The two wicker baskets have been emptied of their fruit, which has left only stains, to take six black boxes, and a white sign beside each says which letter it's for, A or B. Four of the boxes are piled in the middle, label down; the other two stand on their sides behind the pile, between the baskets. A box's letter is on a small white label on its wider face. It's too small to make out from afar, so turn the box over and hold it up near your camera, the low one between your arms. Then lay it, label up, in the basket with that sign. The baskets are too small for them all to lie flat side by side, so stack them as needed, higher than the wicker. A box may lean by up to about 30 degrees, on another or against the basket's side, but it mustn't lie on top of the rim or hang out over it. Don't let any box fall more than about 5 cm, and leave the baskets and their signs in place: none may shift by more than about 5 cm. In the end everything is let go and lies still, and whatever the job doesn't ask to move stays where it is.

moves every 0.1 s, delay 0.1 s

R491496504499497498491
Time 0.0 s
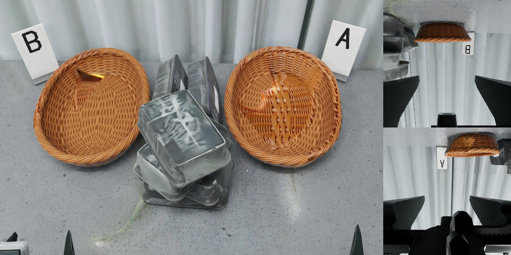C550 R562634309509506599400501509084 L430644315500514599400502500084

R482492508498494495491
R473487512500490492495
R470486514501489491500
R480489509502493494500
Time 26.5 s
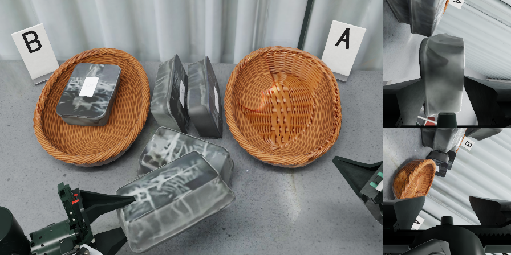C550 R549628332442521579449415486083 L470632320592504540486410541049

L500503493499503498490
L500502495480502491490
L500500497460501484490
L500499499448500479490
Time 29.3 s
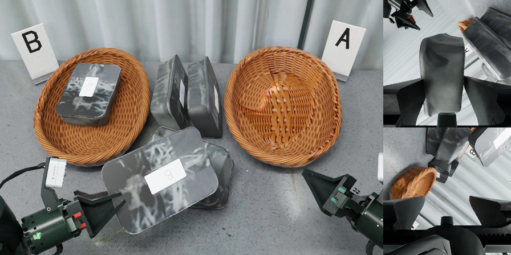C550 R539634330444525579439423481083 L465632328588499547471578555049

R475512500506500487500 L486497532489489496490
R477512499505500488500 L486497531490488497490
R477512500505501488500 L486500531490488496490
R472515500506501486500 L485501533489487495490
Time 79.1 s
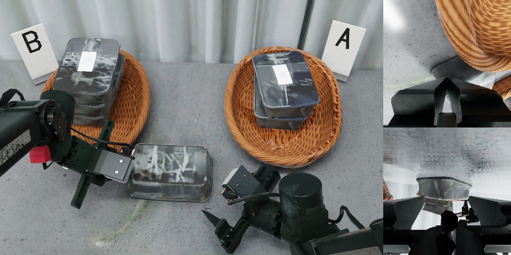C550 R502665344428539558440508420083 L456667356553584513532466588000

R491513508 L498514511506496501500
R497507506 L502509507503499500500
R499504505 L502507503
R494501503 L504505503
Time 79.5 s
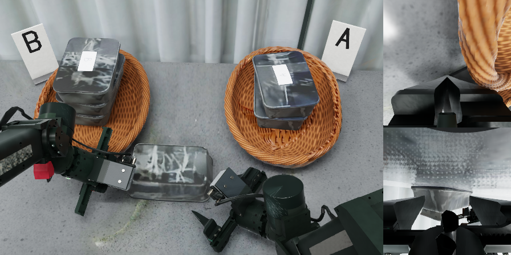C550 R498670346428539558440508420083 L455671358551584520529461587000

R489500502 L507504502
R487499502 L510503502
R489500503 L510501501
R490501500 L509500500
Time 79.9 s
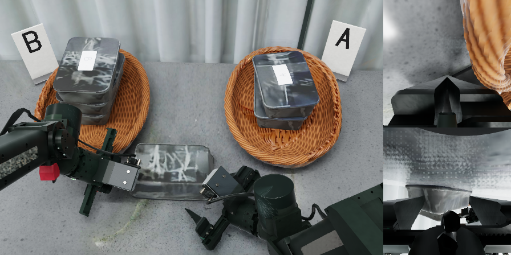C550 R495669348430539560439510422084 L457673358549584521529461587000

R489501496 L509500500
R489497494502494494500 L509499499
R489493493504492488500 L509499499501501497500
R489490491507490484500 L509499499501501497500
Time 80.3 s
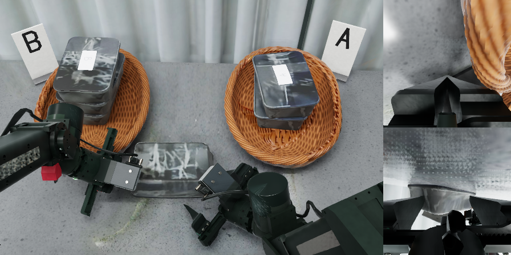C550 R495669349434542562437514424084 L456673359548585522529462588000

R488488492509488483500 L509499499500501497500
R488489492510487484500 L509499498500502497500
R488490491510486484500 L509499498500502497500
R487491491511486485500 L508499498500502497500
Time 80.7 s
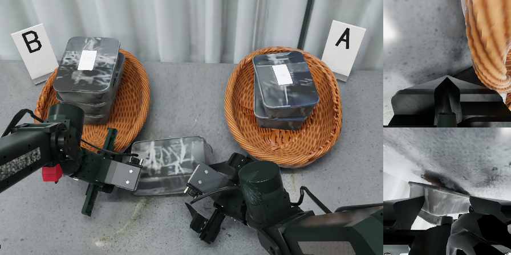C550 R495665350440549563448535422084 L457673359547585522528461588000

R486491491511485485500 L507498498500502497500
R485492491511484486500 L506498498500501497500
R485494490511483487500 L505498499500501497500
R485496489511482487500 L505498499
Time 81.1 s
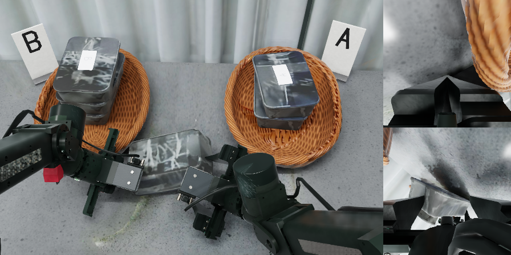C550 R495661351444551565464556425084 L457673359548585522528461588000

R485497489511482487500 L504498499
R484497490512481488500 L504498499
R484499490512481489500 L503498500
R484500489512481490500 L503498500
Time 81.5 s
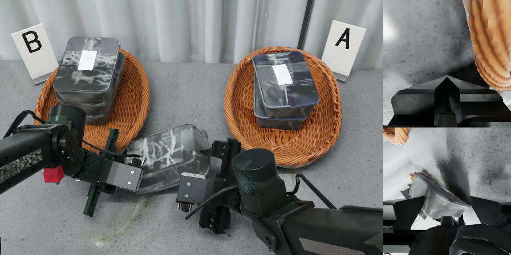C550 R494657353445549567484573434084 L458673359549584522528461588000

R485503489511481490500 L502498500
R485505490511480491500
R484504490512479492500
R482504489513478494500 L500499502
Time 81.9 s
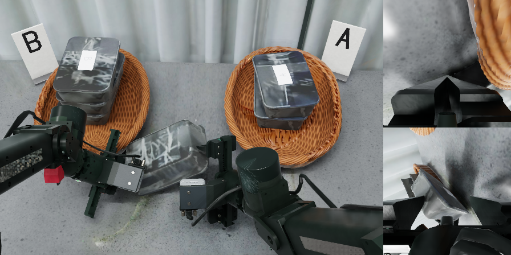C550 R495656355444544570502585448084 L459673358550584521528461588000

R481503488514478495500 L499499502
R479501489515478496490 L499499502
R478500489516478496490 L499499502
R478500489516478497486 L499499502
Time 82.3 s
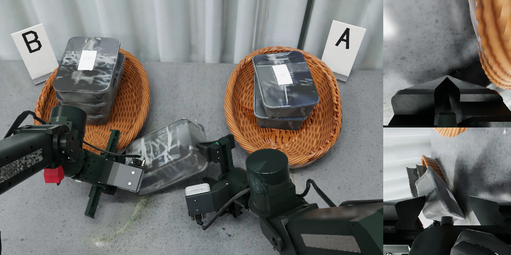C550 R496654358439534571515593468078 L459673358551584521528461588000

R478501487516478497491 L499499502
R477498485509481498475 L499499502
R476496482501484499478 L499499502
R478497481497486500474 L496499502
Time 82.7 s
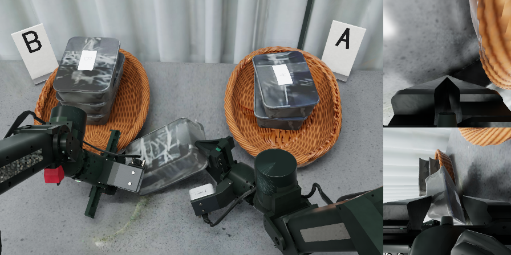C550 R495651361433523571521597489053 L459673358551584521528461588000

R480498480496487500484 L494499502
R483500480495488500500 L492499502
R486500481496489500500 L491499503
R486497484496490500518 L492499503
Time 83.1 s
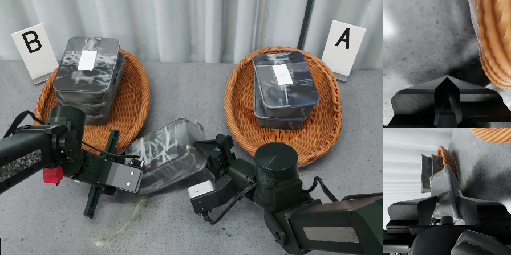C550 R494648359431524568522597489039 L458673358551583521529461588000

R486494487497491500518 L493500502
R485494490499493494525 L492502501
R486495493502496488516 L489504502500498504500
R486500496504498484508 L486506502499497505500
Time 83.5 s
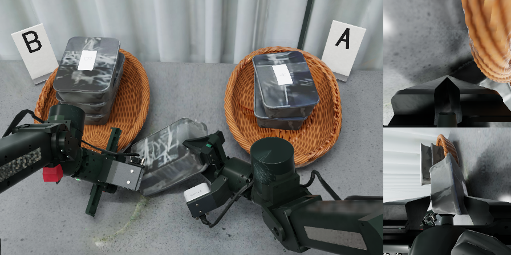C550 R490646356427528562527596489065 L461671358555581520529459586000

R487505498505498484500 L485506501499497506500
R491506499503499489500 L487506501499497506500
R494506500503499491492 L490506500499498504500
R495506501503499491492 L493504499499498503500
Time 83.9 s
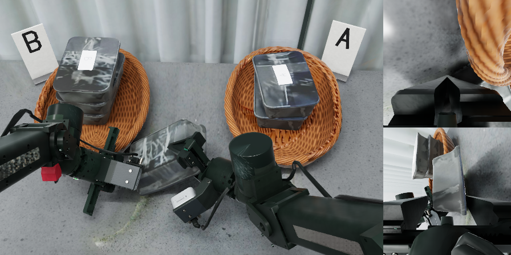C550 R485647355430537562543590495068 L459672359553582522529459586000

R495508501502499491500 L495503499
R496508501502500492500 L498502499
R498506500501500495500
R500505500500500498484
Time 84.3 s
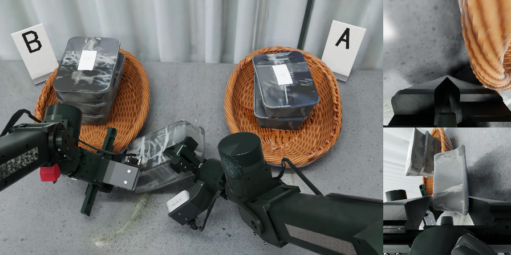C550 R483649355434542562552585498063 L457672359550584522529460587000

R502505501500500499484
R503505501501500500491
R502503500501500500460
R500502500500500500460
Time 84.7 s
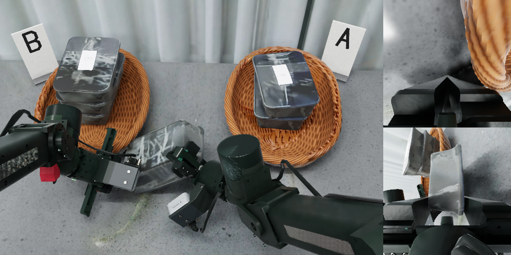C550 R483650355434542562553585498049 L457673359550584522529460587000

R500503500499500499460
R501502500
R501502500
R501503500
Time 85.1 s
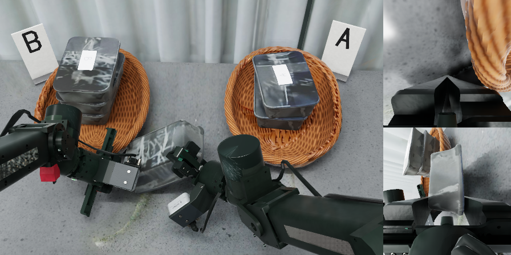C550 R483650355434542562553585498049 L457673359550584522529460587000

R501503500
R501502500
R501502500
R501502500
R501502500
R501502500
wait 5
L494495497
L489489494
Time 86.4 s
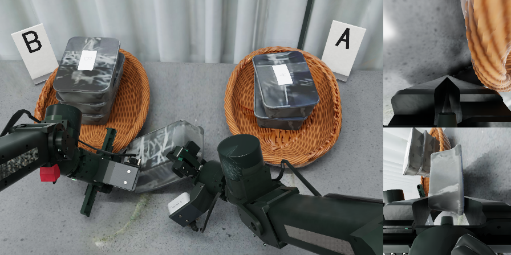C550 R483650355434542562553585498049 L457672359550584522528460587000

R501495498 L484481490501498497514
R503488496500500501490 L480478489503496496511
R509482488499501504490 L482475488505494493521
R512477481498501508490 L486472487506492491513
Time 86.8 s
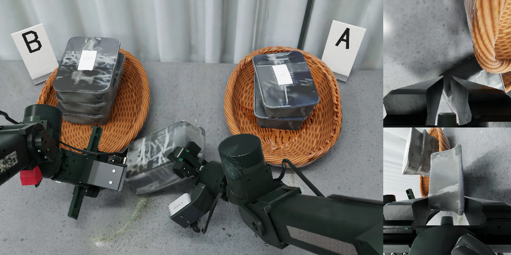C550 R484650353435544561554584497049 L453665354555579525523457587014

R515475476498502512490 L490473489507491490521
R515473473499502514490 L491474492508491490515
R512474476500501514490 L492479494507491491508
R513475476500501515490 L492479495507491492515
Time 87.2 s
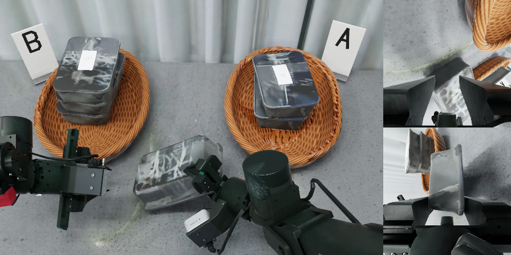C550 R493647342433543561545588488049 L450654348564567538507446584037

R515477474499501516490 L492479495507491492514
R515478471499501517490 L492478495508491492508
R507478483501500513490 L493486499505494496500
R508478483501500512490 L493485499505494496514
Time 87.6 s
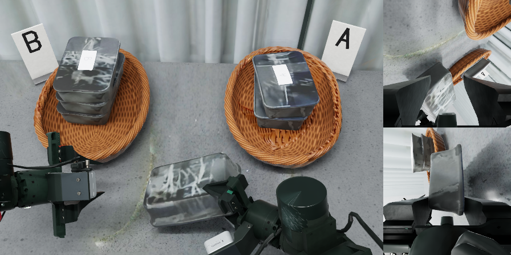C550 R499645332430538560534592482049 L449647345568557547495440580050

R513478477500501514490 L492483495506492494514
R516479471498501516490 L491478494508491492508
R508481483500500512490 L492485499506493496500
R508481483501499512490 L492485499506493496515
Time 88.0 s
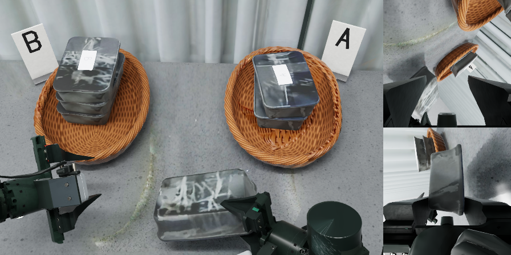C550 R506643323427532561522594476049 L448641342569547555484435575063

R511481478500499512490 L492484497506492496515
R511480477500499512490 L492482497507492495508
R508483481500499511490 L492485499506493496500
R505486488500499508490 L493490501504494498500
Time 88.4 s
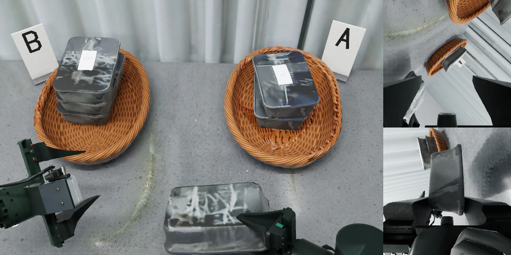C550 R511641316425527560511595472049 L448635339569538562475432569077

R500486495495501511490 L493489500504494498507
R498487499491502514490 L492489499505493497507
R498487500490503514490 L492488500505493497500
R498486500492502513490 L492489501505494498500
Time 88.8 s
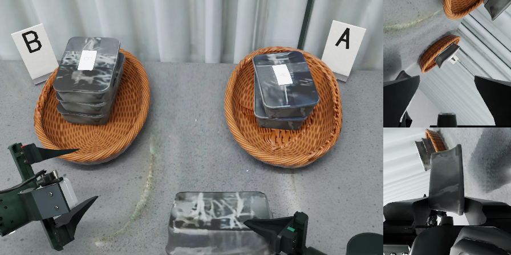C550 R512641314424526560501592461049 L447632337568531566469430565083

R498486500494502512490 L492490501504494499500
R497486500494502511490 L492491501504494499500
R497486501494502511490 L492491501504494499500
R498486501495502511490 L492492502503494499500
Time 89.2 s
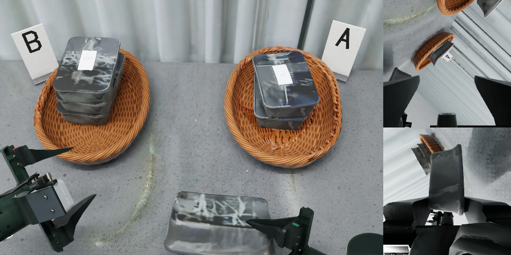C550 R513642313424526560489585449049 L446629336567526570465429561083

R498485501482506521490 L493494503502495500500
R498485501469510532490 L493496504502496500500
R498485501461512538490 L493498504501496501500
R497485501459513540490 L494498504501496501500
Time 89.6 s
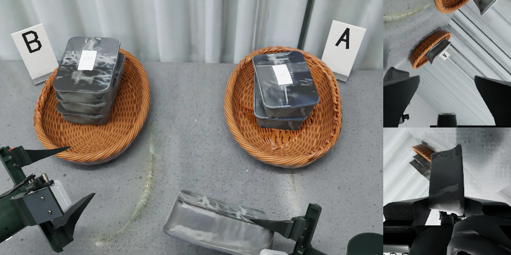C550 R513642313424526560464559428049 L446627335566524571463428559083

R497485501458513540490 L494499504501496501500
R498485502458513540490 L493498504501496502500
R498485502458513540490 L494499503501496502500
R498485501458513540490 L496499502
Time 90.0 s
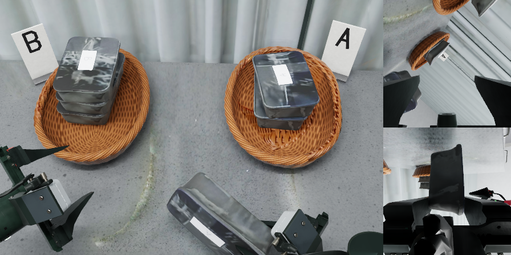C550 R513643313424526560436489424049 L445627336565524572462428558083

R497485501475508527490 L498499502
R497485501492503513490
R498484502503500505490
R498485502505500503490
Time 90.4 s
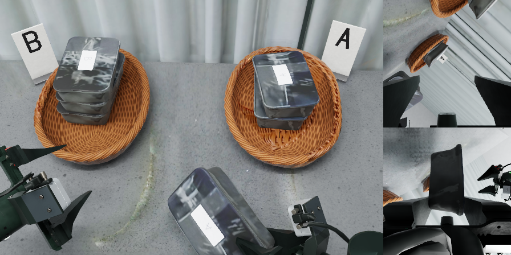C550 R513643313424527559437449442049 L445627336563524573462427557083

R498484502506499503490
R499484503506500503490
R498487501505499502490
R499492501503499501490
